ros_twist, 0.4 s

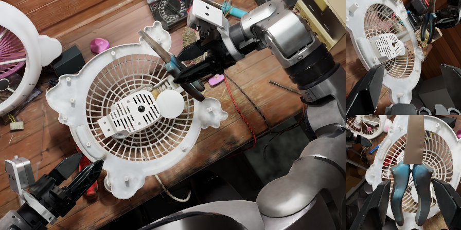R 284 -108 183, 8 83 -55, 79 -38 -47, 51. L 191 97 163, 48 -84 -25, -49 -49 72, 69. Camera 67 -11 778, 23 -9 -97, -36 -93 0

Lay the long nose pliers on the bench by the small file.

right_twist: {linear: {x: 0.026, y: -0.099, z: -0.065}, angular: {x: -0.55, y: -0.18, z: 0.06}}
right_gripper: {position: 0.035}
left_twist: {linear: {x: -0.013, y: 0.065, z: -0.064}, angular: {x: 0.44, y: 0.19, z: 0.26}}
left_gripper: {position: 0.057}
